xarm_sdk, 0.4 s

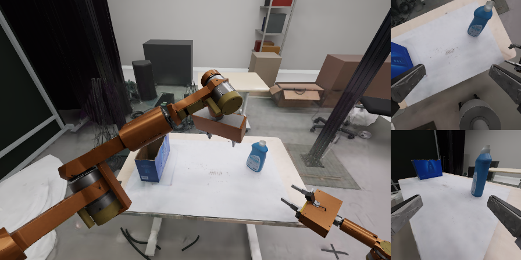R 763 -392 110, 75 65 -14, 65 -76 -1, 84. L 834 -100 336, 36 -21 -91, -49 -87 1, 84. Base. Camera 367 -1 726, 80 -1 -60, -1 -100 1
right.set_servo_cartesian([762.6, -391.6, 110.3, -176.0, -82.0, 36.8])
right.set_gripper_position(850)
left.set_servo_cartesian([834.1, -100.0, 335.8, 179.5, -25.0, -29.1])
left.set_gripper_position(848)
base.move(0.0, 0.0, 0.0)

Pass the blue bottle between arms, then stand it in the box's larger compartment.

right.set_servo_cartesian([762.4, -391.7, 110.0, -175.8, -81.9, 36.5])
left.set_servo_cartesian([834.0, -100.1, 335.9, 179.4, -25.0, -29.0])
base.move(19.8, -3.2, 0.2)
